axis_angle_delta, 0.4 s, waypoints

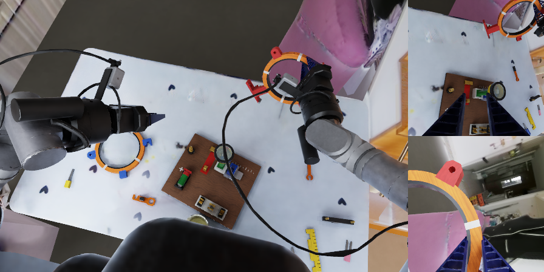R 683 -193 276, 94 26 -23, 30 -25 92, 18. L 396 165 327, 59 -49 -64, -15 -84 51, 29. Camera 140 -12 915, 36 8 -93, 23 -97 0

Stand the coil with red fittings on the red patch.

right position: -1.4 9.2 3.6; rotation: -0.59 -0.35 0.72 25.3; gripper: 0.0
left position: 0.5 -0.9 0.8; rotation: 0.56 -0.72 -0.40 5.1; gripper: 2.8
